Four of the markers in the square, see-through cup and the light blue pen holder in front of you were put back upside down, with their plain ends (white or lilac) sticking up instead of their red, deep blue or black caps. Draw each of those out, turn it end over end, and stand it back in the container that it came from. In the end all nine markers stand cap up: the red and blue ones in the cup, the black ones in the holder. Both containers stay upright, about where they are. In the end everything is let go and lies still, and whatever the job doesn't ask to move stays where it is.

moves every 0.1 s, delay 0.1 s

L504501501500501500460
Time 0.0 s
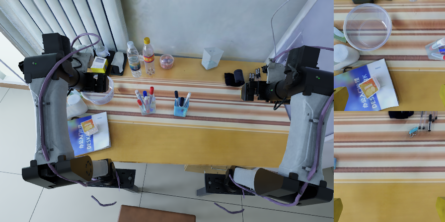C562 R587630342504589546600497497094 L431634350500588547600502495094

L508502501500502500460
L521505503499504501460
L532508504499505501468
L547511505499507502478
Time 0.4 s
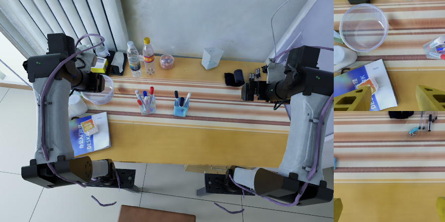C562 R587630342504589546600497497094 L439636350504589545599503487027

L553513506499507502494
L557513507500507503500
L557513509500505503500
L557516510499505503500
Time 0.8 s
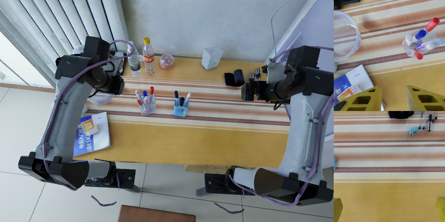C562 R587630342504589546600497497094 L458639351508590543596504474024

L557517511499504503500
L558516511499505503500
L558513512500505503500
L560509513502506502500
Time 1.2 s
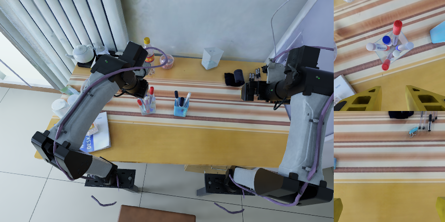C562 R587630342504589546600497497094 L479647352509592537592507462024

L561506513502506502500
L561506512502507502500
L562508512502507502500
L561510511501507502500
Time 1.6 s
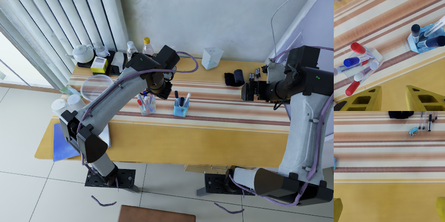C562 R587630342504589546600497497094 L501651354511593536587508451024

L560510510500508502500
L553509508500507502500
L544509505500506503500
L526506501499504504500
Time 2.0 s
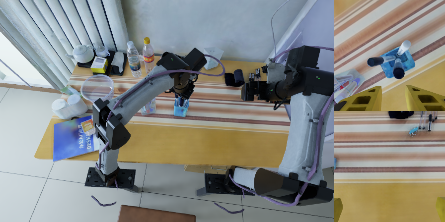C562 R587630342504589546600497497094 L523656357515593534581509442024

L514503500499502504500
L502501499499500504500
L497500499500499503500
L496501499500499503500
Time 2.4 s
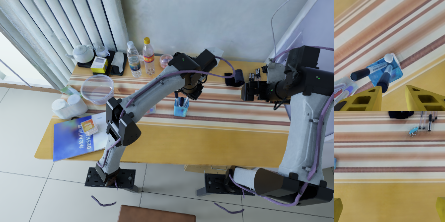C562 R587630342504589546600497497094 L526656357514593534580509441024

L496502499
L496502499
L496502499
L496502499
L496502499
L496502499
L496502499
L497502499
L498501498
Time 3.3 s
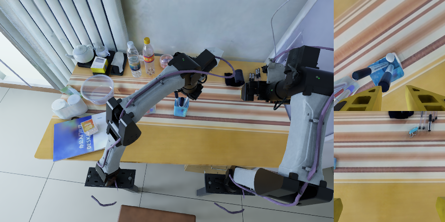C562 R587630342504589546600497497094 L525656357513593534580510441024

L499501499
hold
hold
hold
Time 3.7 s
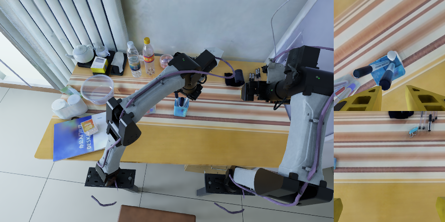C562 R587630342504589546600497497094 L524656357512593534580511441024

L501503503498501500500
L501505507497501499500
L507508516498501497500
L513509523499502495500
L513516527499501495500
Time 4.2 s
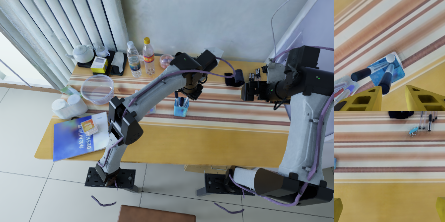C562 R587630342504589546600497497094 L526659359512594532580510441024

L513523527499501496500
L508513518501501495500
L506500512504501493500
L503499506505501493500
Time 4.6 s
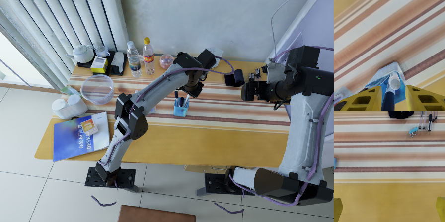C562 R587630342504589546600497497094 L528666365513594532581508442024

L500501503505501494500
L499504501503501496500
L499508501502501498500
L500503502502501498500
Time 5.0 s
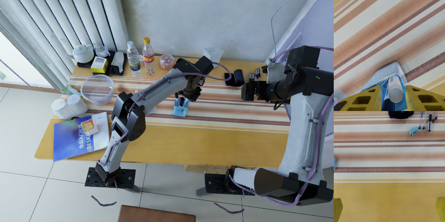C562 R587630342504589546600497497094 L527674364511595530581509442024

L500498502502501497500
L501491503503501496500
L501489503503501496500
L500488502503501497500
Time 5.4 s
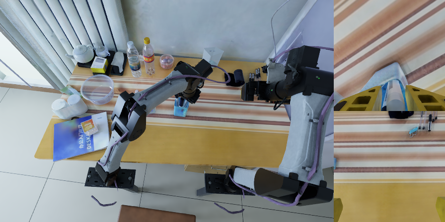C562 R587630342504589546600497497094 L527676364511595530581509442024

L500487502503501497500
L500487502503501497500
L499487502503501497500
L499487502503501497500
L499487502503501497500
L499487502503501497500
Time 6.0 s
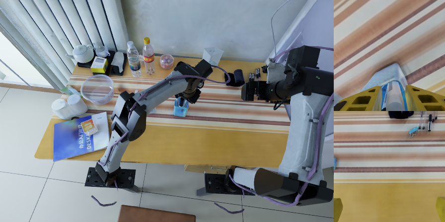C562 R587630342504589546600497497094 L527677364511595530581509442024

L499486502503501497500
L499486501503501497500
L499486501503501497500
L499486501503501497500
L499486502503501497500
L499485502503501497500
L499486502502501497500
L499488502502500498500
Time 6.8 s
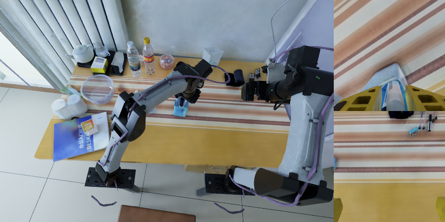C562 R587630342504589546600497497094 L527676364512594531581509442024

L500489502
L500489502502500498500
L499489502502500498500
L499489502
L499489502
L500489502
L499489502
L500489502
L503485500502501497500
L506481499503501497500
L505486499502501497495
L504491500502501498495
L502495499501501499492
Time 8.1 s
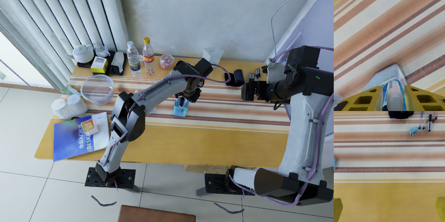C562 R587630342504589546600497497094 L527674364513594531581509442020

L502495499501501499492
L502495499501501499492
L502495499501501499494
L502495500501501499495
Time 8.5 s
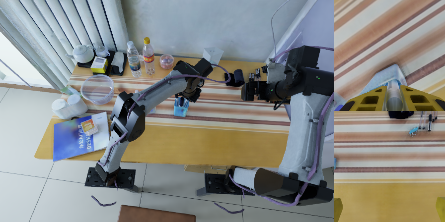C562 R587630342504589546600497497094 L527674364513594531581509442012

L502495499501501499495
L502495500501501499495
R499500500500501502495 L503490500503500497506
R498500500500501504495 L503485501505500496500
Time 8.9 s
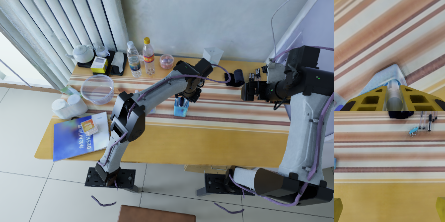C562 R587630342504589546600497497093 L528674364513594531581509441012

R490501501499502511492 L501481499507500495500
R483502503499504519492 L499478497507500494500
R473503504498505529492 L496476494505500496500
R466502504497506536492 L495475493503500498500
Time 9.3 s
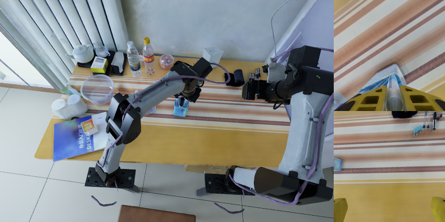C562 R585631343495589546599509494082 L527669363517592536581508441012

R460501503496507541492 L498473495500500500500
R456501503496507543492 L500471495497500502500
R455502502495507545492 L500450498501499496500
R455502503495507546492 L496444497502498492500
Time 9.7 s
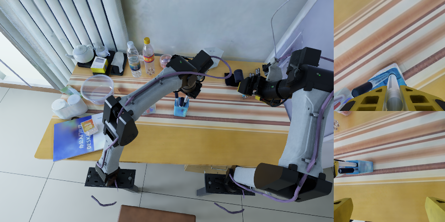C562 R577634344468583546589543485070 L528653363522589541581507442012

R456497505497507546492 L492455496500498488500
R455492506499507546492 L492458497500498483500
R456487506500508545492 L488459499499498478500
R458483506501508544492 L485457501497497474500
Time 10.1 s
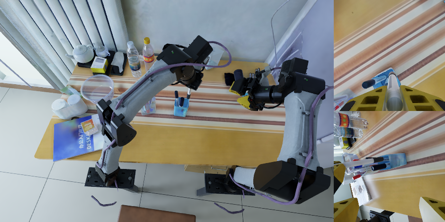C562 R565639346439564547558577472057 L524638362534584542582495443012

R462482506502507541492 L486466501493497470500
R464482506502505539492 L490476501489497468500
R469481506503504535492 L494491499484497467500
R473480507503503532495 L499497499482498466500
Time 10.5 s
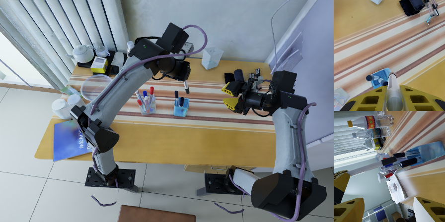C562 R556642347426540554525591467046 L515633362552577537582468452012

R477479506503502528500 L501499498480498465500
R479479506504501526500 L501497497480497463500
R482479504504501522500 L500493497481497462500
R484479502504500519500 L500489497481497461500
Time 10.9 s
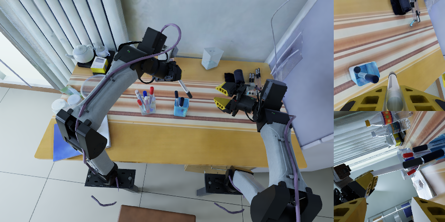C562 R550643348422524557504594465045 L512638361568569526574440469012

R489478500505499513500 L500485498482497460500
R492480499505499509500 L500484499482497460500
R494485497505498505500 L499483498483498460500
R494490496504498503500 L499481498484498461500
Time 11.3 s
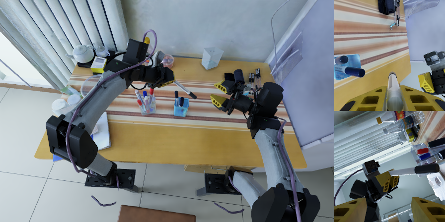C562 R548639350421515559493594467045 L509641360585549521551414492012

R495493495504498502500 L498479498486499463500
R496495495503498501500 L497477498487500465500
R496496495503498501500 L497476498491501470500
R496496495503497500500 L496476497494502475500
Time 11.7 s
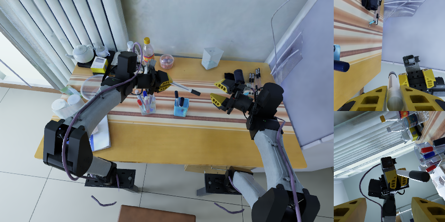C562 R548638350420513559491594467045 L507642359594526520523404514012

R496497495503497500500 L498476497498502481500
R496497495502497500500 L498478497500503486500
R496497495502497500500 L499481497502503491500
R496497495503497500500 L498486497503503494500
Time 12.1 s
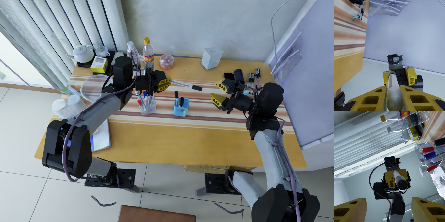C562 R548638350421513559491594468045 L507638359597513520509402519012

R496497495502497500500 L498491497503503496500
R496497495502497500500 L498494497502503497500
R496497495502497500500 L498495497502502498500
R496497495502497500500 L497496498502502498500
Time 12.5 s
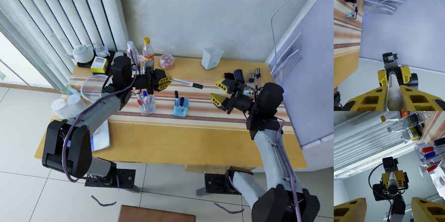C562 R548638350420513559491594468045 L507637359597511520508402518012

R496497495502497500500 L497497498502502499500
R497497495502498500500 L497497498502502499500
R497498496 L498497498502502499500
R498498497 L498497497502502499500
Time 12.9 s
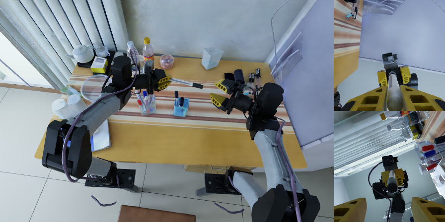C562 R547637349420512558492594468045 L507637359597511520508402518012

R499500498 L498497497502502499500
L498497497502502499500
L498497498502502499500
L498498498502502499500
L498498498502502499500
L498498498
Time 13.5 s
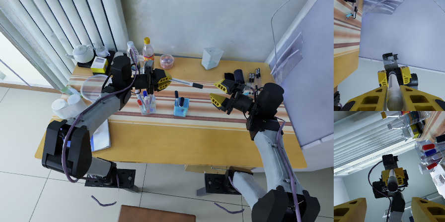C562 R547637349419512558492595469045 L507637359597511519508402518012

L498498498
L498498499
L498498499
L499499499
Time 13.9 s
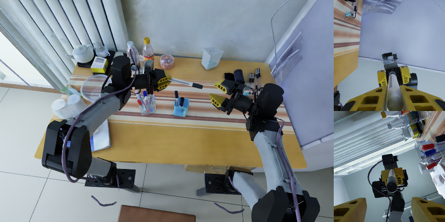C562 R547637348419512558492595469045 L507636358598511519507402518012

hold
hold
hold
R499500505501501500500
R499501509501502499500
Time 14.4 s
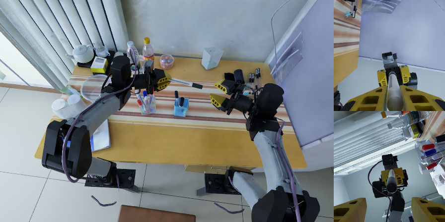C562 R547637348419512558492595470045 L507636358598510518507402517012

R491500512
R485501516500503500500
R478500518500502500495
R476499520500503501495
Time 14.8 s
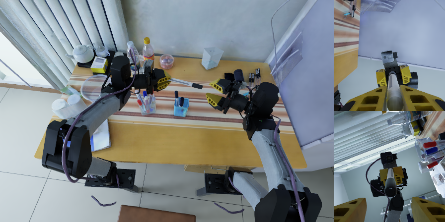C562 R539638350417511554494595471042 L507636358598510518507402516012

R479501515499502501500
R482501509498502501500
R491499508499503500495
R496500508499504500495
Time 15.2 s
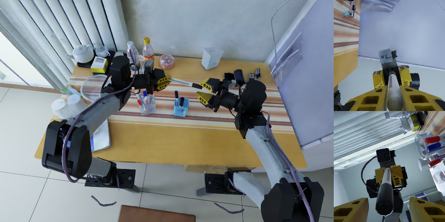C562 R533638351415511552494595470037 L507636358598510518507402516012

R501500509499504500492
R501500509499504500492
R501500508499503500495
R501500508499503500500
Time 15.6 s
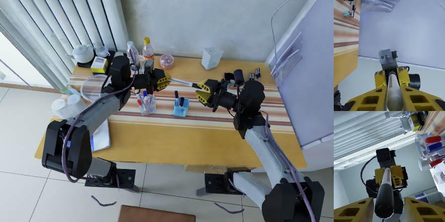C562 R533638351416511553494595470029 L507636358598510518507402516012

R501500508499503500500
R501500508499503500500
R501500508499503500500
R501500508499503500500
R501500507499503500500
R501499506
R501497504
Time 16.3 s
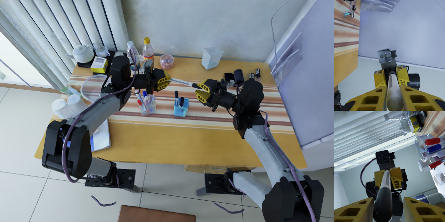C562 R533639352417512554494595469029 L507636358598510518507401516012

R501497503
R501497503
R500497503
R500497502
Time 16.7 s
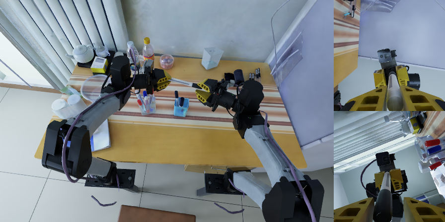C562 R533639353417512555493595469029 L507636358598510518507401516012

R500497502
R500496502
R500496502
R500496502
R500496502
R500496502
R500496501
R500497501
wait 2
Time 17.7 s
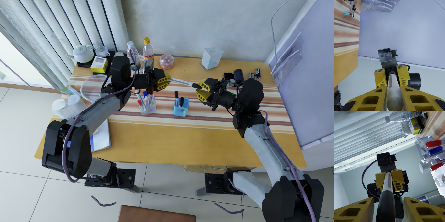C562 R533639353417512555493595469029 L507636358598510518507401516012

hold
R500499500500500500495
R500499500500500500495
R500499500500500500492
R500500500500500500492
R500500500500500500492
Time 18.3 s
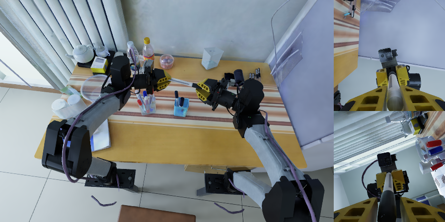C562 R533638353417512555493595469019 L507636358598510518507402516012

R500500500500500500492
R500500500500500500493
R500500500500500500494
R500500500500500500495
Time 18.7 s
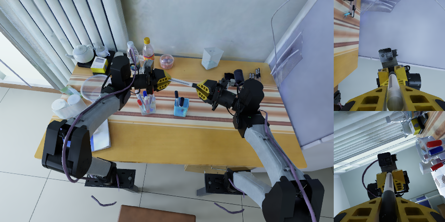C562 R533638353417512555493595470013 L507636358598510518507402516012

R500500500500500500495
R500500500500500500506 L500500500500500500532
L499500500500500500532
R502500500 L497500501500500500519
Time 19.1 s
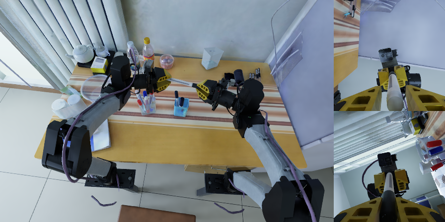C562 R533638353417512555493595470012 L507636358598510518507402516043

R504500501 L495500502
R506500500500501499500 L486501504499499501500
R508500500 L479501505499499502500
R509500500499501495500 L475503506497496506495
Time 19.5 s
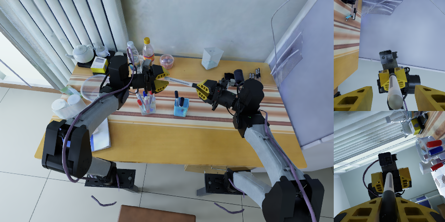C562 R534638353418512556493595469012 L502637360597511521507402518043

R509500500498501491500 L476502504496493509495
R505499499498500484500 L482501500493490514492
R503502498496500479500 L485501497492486519492
R504509498494501473500 L484503497490482523492
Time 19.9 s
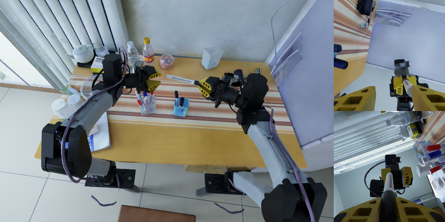C562 R536633355420519557503596472012 L496641363593524529516405527033

R504517498491502469500 L481509497488479526492
R505523496488502464500 L478515498486477528495
R508525495487502461500 L477518497485476530500
R511524493487503458500 L475517497485476530500
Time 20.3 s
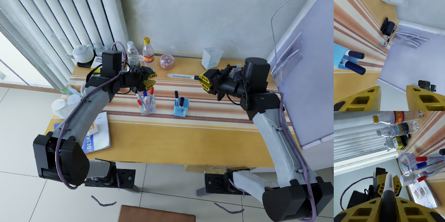C562 R535629357431543558530590468012 L490644364575550542532416543026

R514525491487503457500 L473515497485475530500
R516525490486504456500 L471516498485474530500
R520524491486504455500 L470520499483472530500
R522522491487505455500 L468522499482471530500
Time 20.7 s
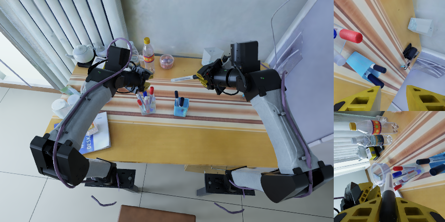C562 R535627358453569554560571462012 L485647364548574548544433560026

R524520490487505455500 L467521498483471530500
R525518489488505459500 L466518497484471530500
R526515489490505462500 L465516496485471530500
R526515488491504470500 L465514495485471530500
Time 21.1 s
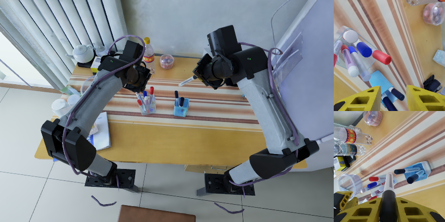C562 R535626359482584551579543457012 L478654366513589543542456579026

R524514488492503477500 L465513493485471531500
R521512489493503485500 L468510491487474529500
R517510490494502489500 L470507489489477527500
R512509492495501492500 L474502487492483521500
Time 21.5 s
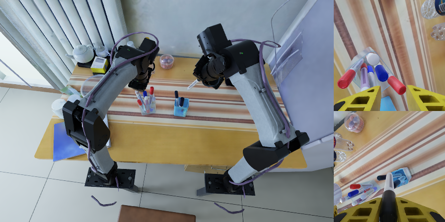C562 R538627357495588548583530453012 L472659367481593531531476592026

R509508493495501494500 L479497488494488516500
R508508494495500495500 L485494489497492511500
R507508494496500495500 L490494491498495507500
R507508494496500495500 L493495492498497506500
